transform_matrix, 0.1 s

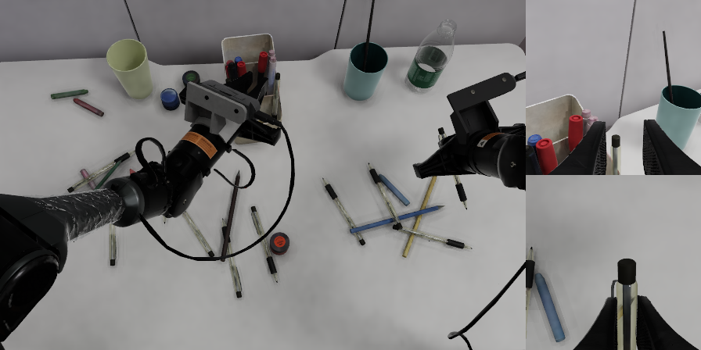R 350 -306 143, 51 5 -86, 31 -94 13, 9. L 436 -5 204, 82 -55 -14, -54 -83 12, 20. Camera 18 0 838, 39 -2 -92, -4 -100 0
right matrix: 0.800 0.307 0.515 0.350 0.330 -0.943 0.049 -0.306 0.501 0.130 -0.856 0.143; gripper: 0.009
left matrix: 0.183 -0.538 0.823 0.436 0.023 -0.834 -0.551 -0.005 0.983 0.119 -0.140 0.204; gripper: 0.020

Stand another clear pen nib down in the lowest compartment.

right matrix: 0.719 0.345 0.603 0.358 0.369 -0.925 0.089 -0.282 0.589 0.158 -0.793 0.171; gripper: 0.000
left matrix: 0.334 -0.459 0.824 0.424 0.095 -0.853 -0.513 0.016 0.938 0.249 -0.241 0.200; gripper: 0.021
